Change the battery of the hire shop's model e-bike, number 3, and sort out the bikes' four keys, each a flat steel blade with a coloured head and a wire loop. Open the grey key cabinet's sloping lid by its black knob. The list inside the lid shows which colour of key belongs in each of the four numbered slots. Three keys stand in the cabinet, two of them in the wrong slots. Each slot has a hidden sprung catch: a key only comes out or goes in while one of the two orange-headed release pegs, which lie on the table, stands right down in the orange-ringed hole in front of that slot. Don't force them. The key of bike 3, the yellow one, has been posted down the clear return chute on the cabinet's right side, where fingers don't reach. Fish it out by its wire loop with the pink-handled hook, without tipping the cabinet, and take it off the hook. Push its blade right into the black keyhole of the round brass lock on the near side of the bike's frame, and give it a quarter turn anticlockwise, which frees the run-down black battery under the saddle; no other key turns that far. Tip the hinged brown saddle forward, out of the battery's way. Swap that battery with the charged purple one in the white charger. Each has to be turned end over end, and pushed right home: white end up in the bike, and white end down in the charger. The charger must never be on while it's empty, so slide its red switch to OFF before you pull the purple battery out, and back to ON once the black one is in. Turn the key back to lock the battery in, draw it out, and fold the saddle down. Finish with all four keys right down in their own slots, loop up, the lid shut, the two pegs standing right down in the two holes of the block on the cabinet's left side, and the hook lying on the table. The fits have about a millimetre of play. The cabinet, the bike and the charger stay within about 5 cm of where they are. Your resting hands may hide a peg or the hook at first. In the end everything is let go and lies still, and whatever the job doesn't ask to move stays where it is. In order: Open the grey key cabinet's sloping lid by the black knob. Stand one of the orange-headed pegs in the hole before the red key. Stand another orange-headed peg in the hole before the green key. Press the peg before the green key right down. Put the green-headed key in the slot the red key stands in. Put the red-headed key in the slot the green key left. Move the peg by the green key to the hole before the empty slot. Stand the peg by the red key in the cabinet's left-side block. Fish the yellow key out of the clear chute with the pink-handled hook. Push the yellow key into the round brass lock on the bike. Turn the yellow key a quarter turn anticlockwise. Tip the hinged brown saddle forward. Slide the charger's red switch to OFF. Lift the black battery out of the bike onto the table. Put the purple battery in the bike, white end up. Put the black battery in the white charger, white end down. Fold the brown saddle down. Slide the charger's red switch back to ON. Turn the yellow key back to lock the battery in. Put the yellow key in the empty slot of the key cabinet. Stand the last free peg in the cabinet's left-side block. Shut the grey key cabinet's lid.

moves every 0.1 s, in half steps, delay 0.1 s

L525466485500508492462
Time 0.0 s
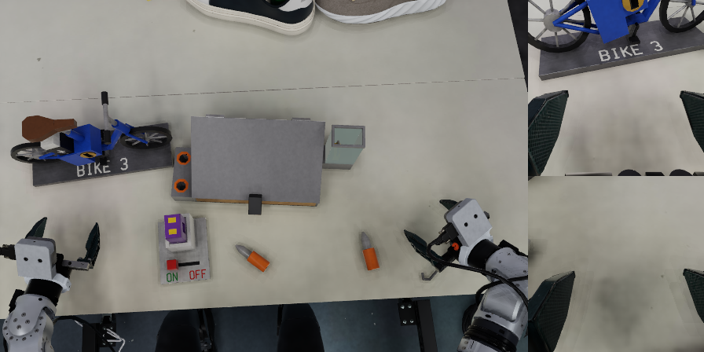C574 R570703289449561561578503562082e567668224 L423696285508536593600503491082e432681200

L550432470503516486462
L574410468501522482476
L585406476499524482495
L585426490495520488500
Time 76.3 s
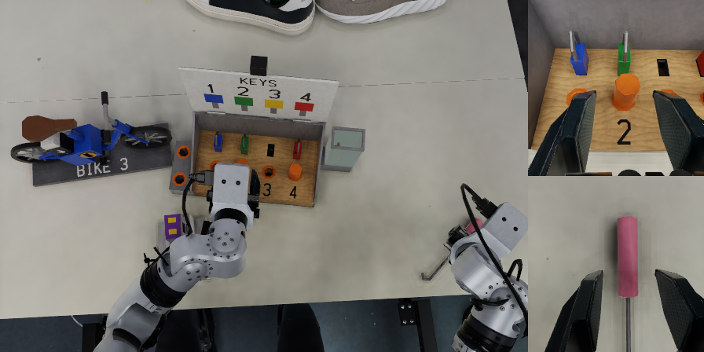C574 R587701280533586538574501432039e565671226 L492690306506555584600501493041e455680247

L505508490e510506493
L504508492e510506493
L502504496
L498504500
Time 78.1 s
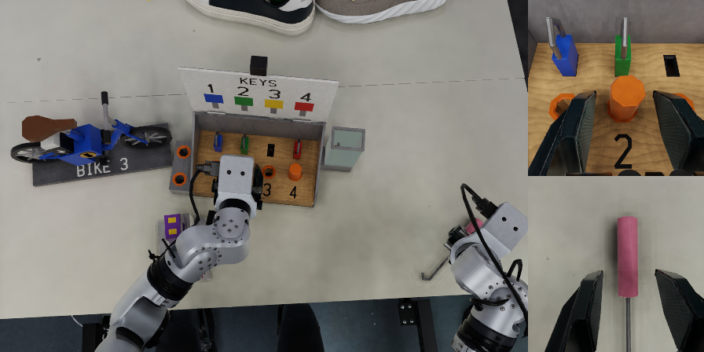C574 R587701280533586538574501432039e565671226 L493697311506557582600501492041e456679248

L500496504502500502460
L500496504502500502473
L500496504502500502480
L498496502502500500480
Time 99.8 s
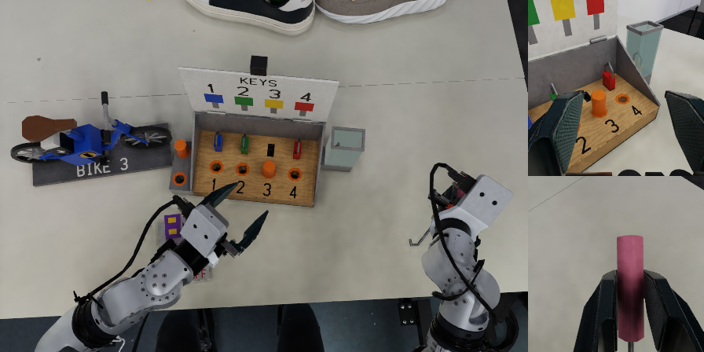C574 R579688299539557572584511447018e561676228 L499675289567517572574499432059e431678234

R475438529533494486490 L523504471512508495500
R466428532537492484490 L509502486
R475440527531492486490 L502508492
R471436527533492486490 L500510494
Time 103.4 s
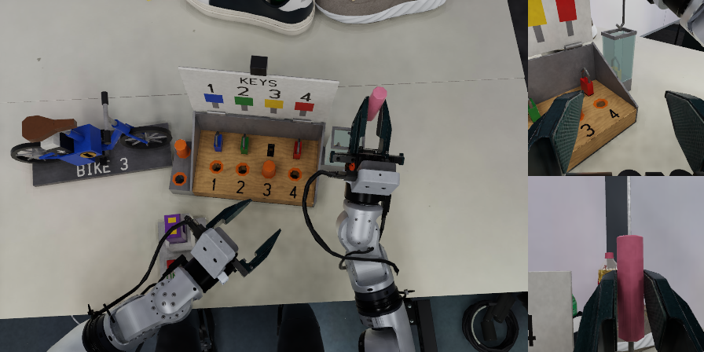C574 R538647319507452587600500492018e548683236 L503676284571509570570500429059e432681230

R498492498
hold
hold
hold
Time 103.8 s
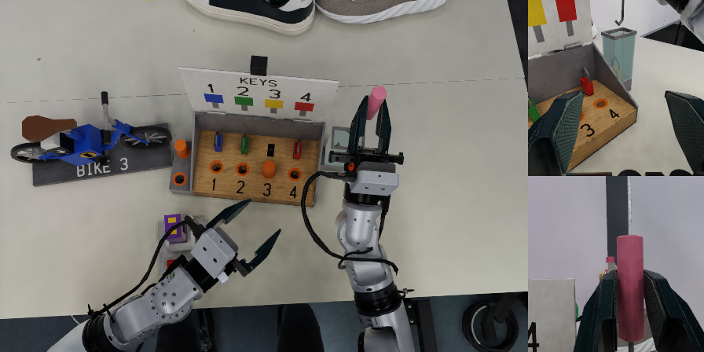C574 R537645318507451587600500492018e548683236 L503676284571509570570500429059e432681230

hold
R504504496
R506508490498502502490
R506530490
R504548494
R502560500
R498558502
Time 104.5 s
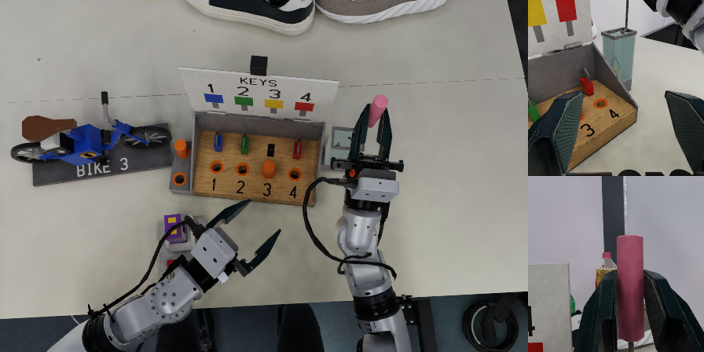C574 R539650317509451587600502490018e547684234 L503676284571509570570500429059e432681230

R498546500
R498532498
R498528498
R498526500
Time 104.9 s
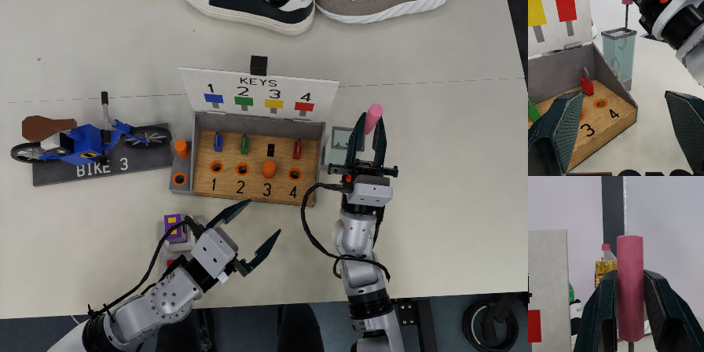C574 R539657317509451587600501490018e545686233 L503676284571509570570500429059e432681230

R498528500
R498526500
R498524500
R496526500
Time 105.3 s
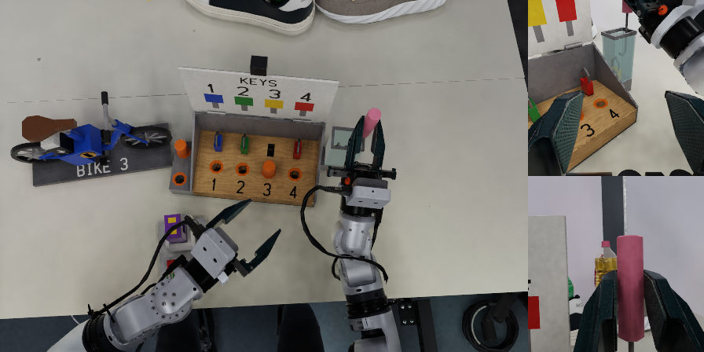C574 R539660317509451586600501490018e545686233 L503676284571509570570500429059e432681230

R496526500
R496518500
R498512500
R496508500
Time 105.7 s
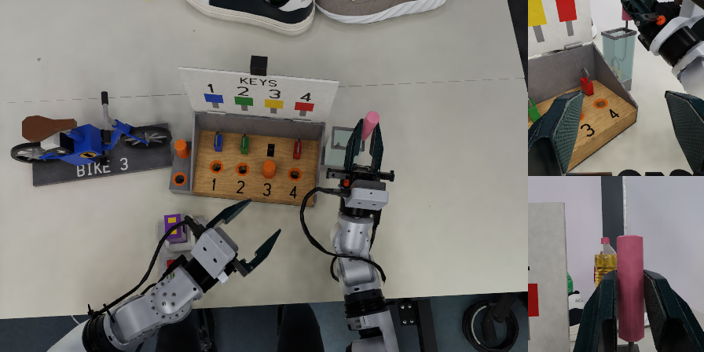C574 R539663317509451587599501490018e544687233 L503676284571509570570500429059e432681230

R496508500
R496506500
R496506498
R498506498
R498504500
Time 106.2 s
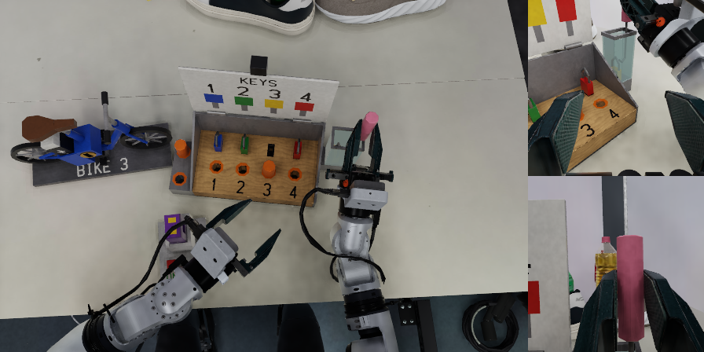C574 R539663317509451587600501490018e544687232 L503676284571509570570500429059e432681230

hold
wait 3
R498502500
R498504500
R490502501
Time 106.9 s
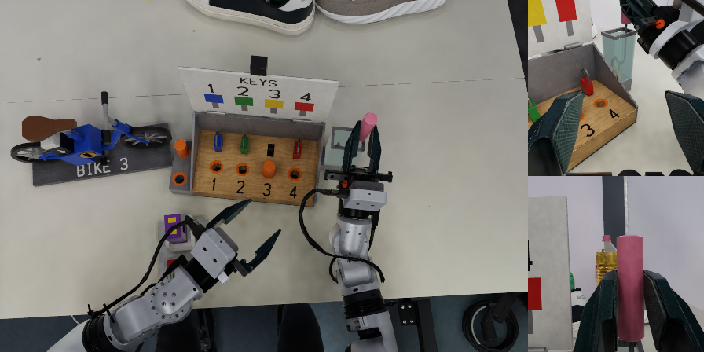C574 R538664317509452587600501491018e543687232 L503676284571509570570500429059e432681230

R482500501
R478500501
R476500501
R484498501
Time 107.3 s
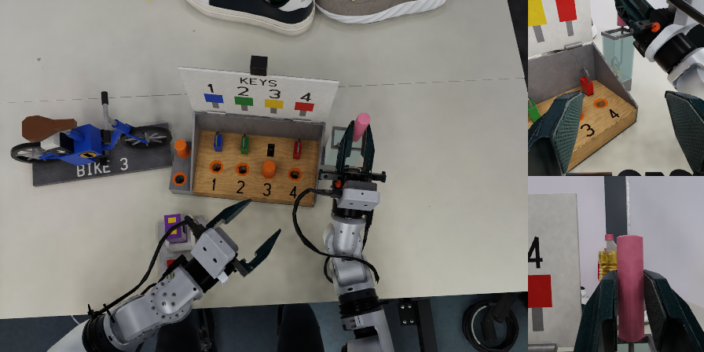C574 R536664317509452587600502491018e542687233 L503676284571509570570500429059e432681230

R490496499
R496486500
R498474500
R498466500
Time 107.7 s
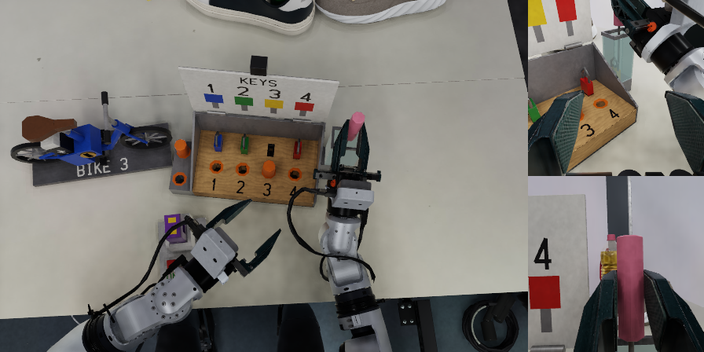C574 R534664317509452587600501491018e542687233 L503676284571509570570500429059e432681230

R502462500
R502458500
R504454498
R506438498
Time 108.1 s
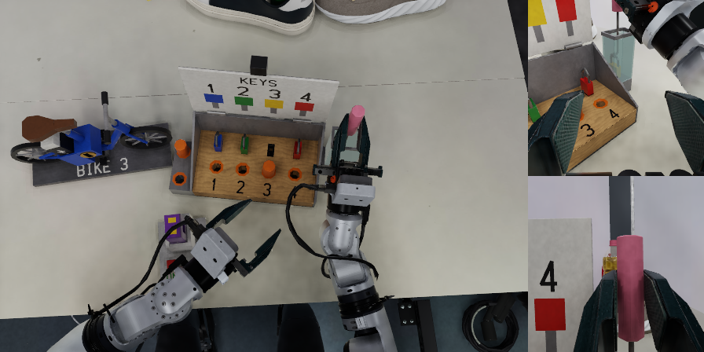C574 R533658317508452587600500492018e543686234 L503676284571509570570500429059e432681230

R506424498
R506414498
R506414498
R506416498
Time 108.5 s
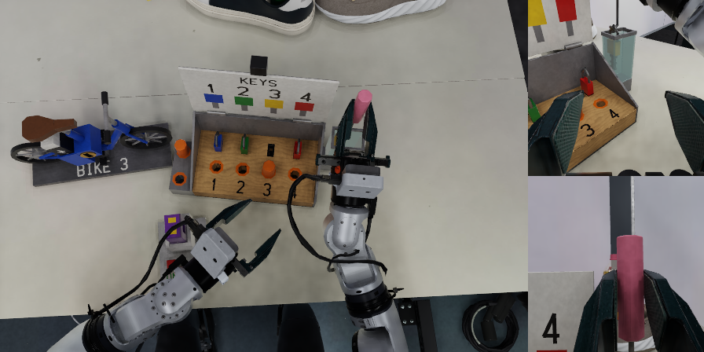C574 R533645317507451587600500492018e546684238 L503676284571509570570500429059e432681230

R508418498e502476538
R508420498e500474542
R510420499
R508450500
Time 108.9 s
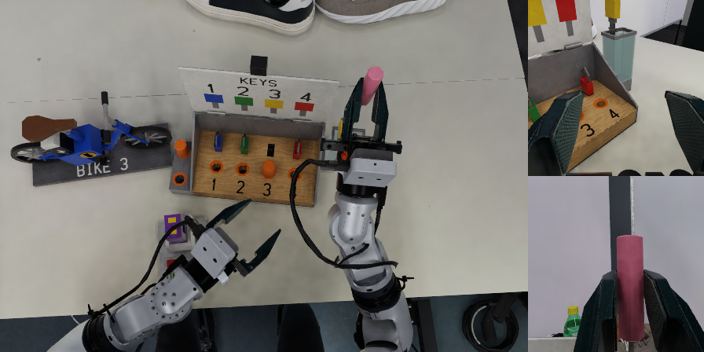C574 R533630318507451587600501492018e547679244 L503676284571509570570500429059e432681230

R510482501
R510500501
R510496499
R508496498
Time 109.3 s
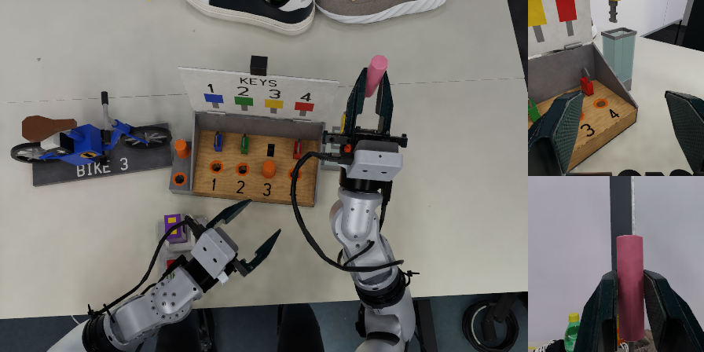C574 R533626318507452587600501492018e547677247 L503676284571509570570500429059e432681230

R508496498
R506498498
R504498500
hold
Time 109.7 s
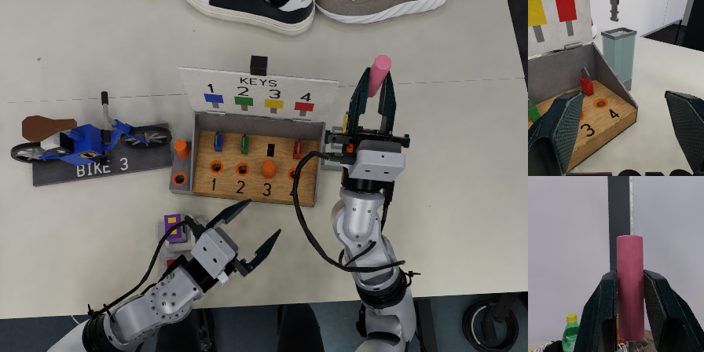C574 R534625318508451587600501491018e547677247 L503676284571509570570500429059e432681230

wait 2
R494498496500488498490 L472490499
R486494491500478498490 L444478499
R483492487502472500490 L434466499502502498500
R479490485502468502490 L432466499504502494500
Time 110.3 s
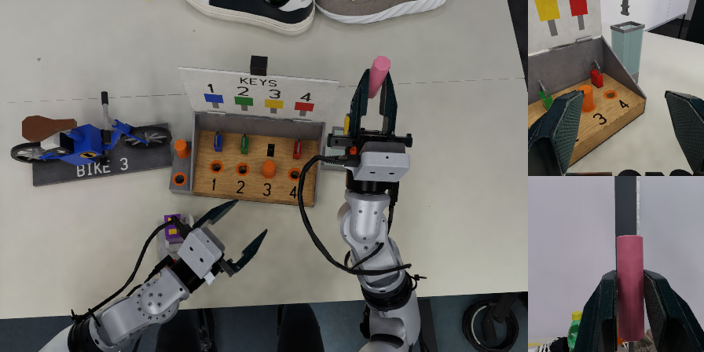C574 R533625317502452588600500498018e549676246 L496676284570512570571502429059e427678227

R481490483502468502490 L428470498504500494500
R481490483502468500490 L426476498504500494500
R481494483502468500490 L426472498504500494500
R481496483502468500490 L420480498504498496500
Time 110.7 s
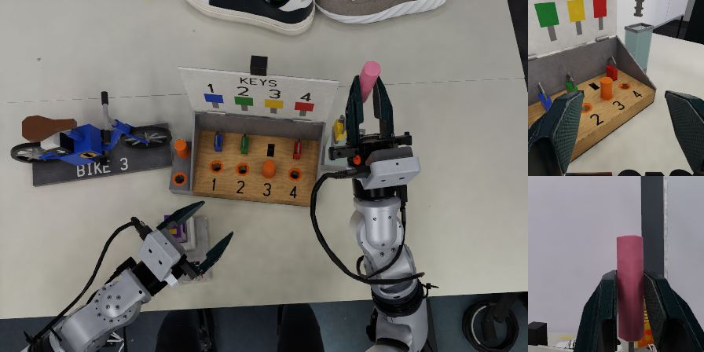C574 R529624314485451586599500517018e551676244 L484674282571511569570500428059e419670219

R485498483500470502490 L422482498504496496500
R483502483500464502490 L470486508504512502500
R481508481500460502490 L513486519503526510500
R479510477500456502490 L537496522499536516500
